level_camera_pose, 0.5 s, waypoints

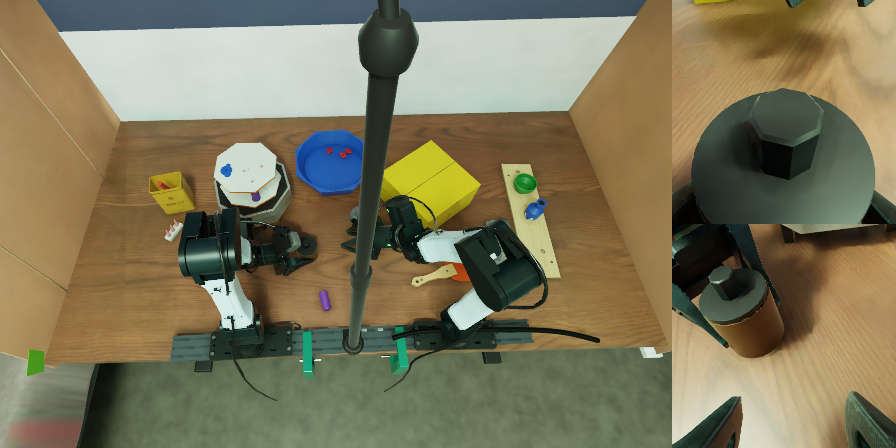R 30 914 443, -83 54 17, 34 24 91, 48. L -92 964 430, 86 41 30, 32 0 -95, 58. Camera 992, 0 88 47, 100 0 0
R508729361417554517534524591048 L477741358586541530532500405058

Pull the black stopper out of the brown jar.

R490728361417546469466502594047 L477741358586541530532500405040
